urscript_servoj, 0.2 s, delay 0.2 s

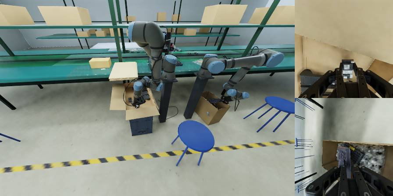R joints -196 -169 -113 -6 126 -36, -81 -573 372, 63 4 -78, -75 -21 -62, 15. L joints 50 -139 -136 -2 79 298, -153 587 523, 19 8 -98, -38 93 0, 39. Camera -926 608 1254, 77 -13 -63, -17 -99 0
servoj([-3.4284, -2.9516, -1.9772, -0.0966, 2.2032, -0.6292]) # right
rq_move(210) # right
servoj([0.8682, -2.4289, -2.3654, -0.0412, 1.3716, 5.2033]) # left
rq_move(143) # left

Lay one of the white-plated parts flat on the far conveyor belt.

servoj([-3.4288, -2.9790, -1.9752, -0.0793, 2.2441, -0.5888]) # right
rq_move(254) # right
rq_move(255) # left
